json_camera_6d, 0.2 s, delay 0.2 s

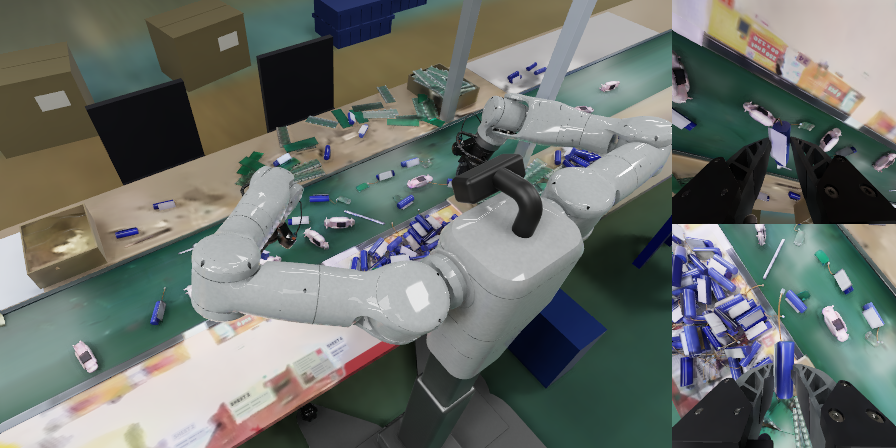R 373 -126 1339, -29 62 73, 4 -75 66, 21. L -200 72 1163, -27 57 77, -47 62 -63, 22. Camera 1050, 0 -66 -75
{"right": {"position": [0.373, -0.126, 1.339], "rotation": [-0.957, -0.216, -0.195, 0.037, -0.754, 0.656], "gripper": 0.021}, "left": {"position": [-0.200, 0.072, 1.163], "rotation": [0.840, 0.534, -0.099, -0.469, 0.621, -0.628], "gripper": 0.022}}

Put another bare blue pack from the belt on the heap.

{"right": {"position": [0.343, -0.050, 1.269], "rotation": [-0.897, 0.053, -0.439, -0.338, -0.721, 0.604], "gripper": 0.000}, "left": {"position": [-0.070, 0.062, 1.171], "rotation": [0.944, 0.300, 0.137, -0.116, 0.690, -0.715], "gripper": 0.000}}
